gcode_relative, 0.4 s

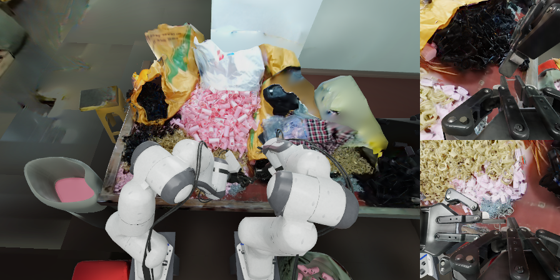R 332 -272 107, 0 50 -87, 0 -87 -50, 0. L 320 -248 104, 0 -87 -50, -87 -25 43, 18. Camera -143 2 1241, 54 -2 -84, -1 -100 2

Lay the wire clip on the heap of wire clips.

T1 G91 G1 X-0.1 Y1.1 Z0.5 A0.1 B0.1 C0.2 S15.5
T2 G91 G1 X-0.7 Y-0.4 Z-0.4 A0.0 B-0.1 C-0.1 S0.0
